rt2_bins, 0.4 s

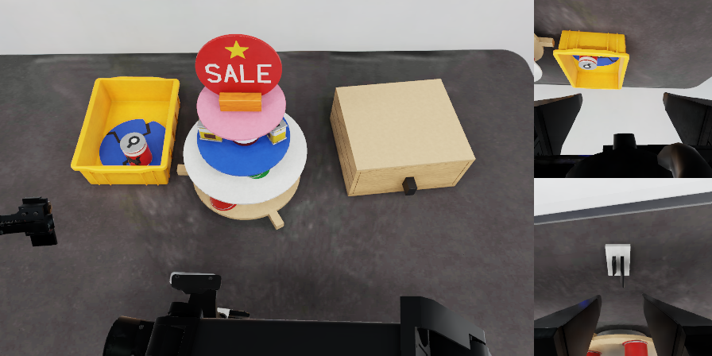R 148 82 66, 43 -5 -90, 12 99 0, 39. L 257 340 233, 70 6 -71, -9 100 0, 84. Camera 6 -3 734, 51 0 -86, -1 -100 -1

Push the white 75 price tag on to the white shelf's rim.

0 125 130 125 128 121 125 141 128 128 128 128 128 128 12
